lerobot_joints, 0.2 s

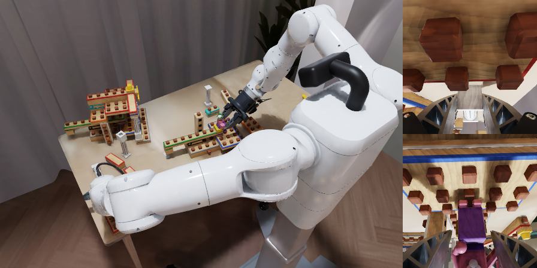R joints 22 -86 -92 -87 -59 35 -33, 449 -47 98, 15 69 -71, -97 25 4, 46. L joints 15 -21 34 -70 82 1 5, 504 471 25, 70 -5 -71, 8 100 0, 27. Camera -238 542 957, 57 -40 -71, -58 -82 0
{"right_j1.pos": 22.1, "right_j2.pos": -85.5, "right_j3.pos": -91.6, "right_j4.pos": -87.2, "right_j5.pos": -59.0, "right_j6.pos": 35.3, "right_j7.pos": -33.1, "right_grip.pos": 52, "left_j1.pos": 14.9, "left_j2.pos": -21.2, "left_j3.pos": 34.0, "left_j4.pos": -70.4, "left_j5.pos": 82.1, "left_j6.pos": 1.2, "left_j7.pos": 4.8, "left_grip.pos": 31}

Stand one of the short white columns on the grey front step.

{"right_j1.pos": 21.9, "right_j2.pos": -85.5, "right_j3.pos": -91.5, "right_j4.pos": -87.1, "right_j5.pos": -59.0, "right_j6.pos": 35.2, "right_j7.pos": -33.0, "right_grip.pos": 54, "left_j1.pos": 14.9, "left_j2.pos": -21.2, "left_j3.pos": 34.0, "left_j4.pos": -70.4, "left_j5.pos": 82.1, "left_j6.pos": 1.2, "left_j7.pos": 4.8, "left_grip.pos": 0}
